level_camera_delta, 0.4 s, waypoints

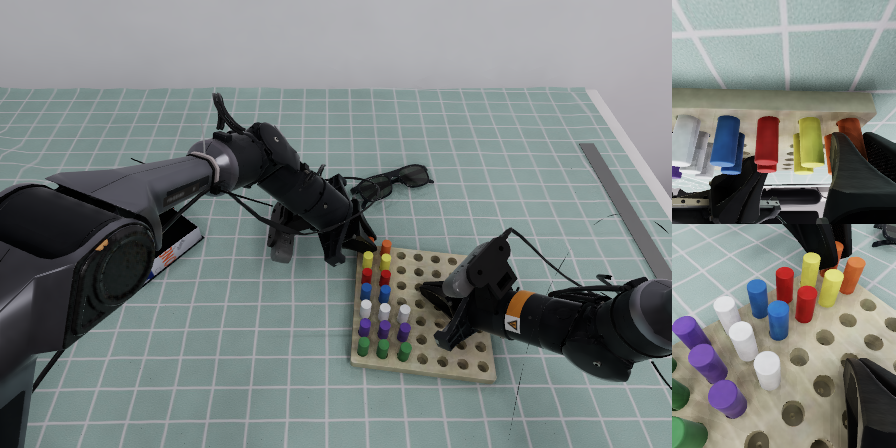R 141 529 309, -61 55 57, 69 1 73, 0. L 53 516 383, 64 77 -1, 3 -1 100, 12. Camera 554, 1 78 63, 100 -2 0

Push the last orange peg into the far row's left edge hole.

R501504498498499498500 L500500500500500500513
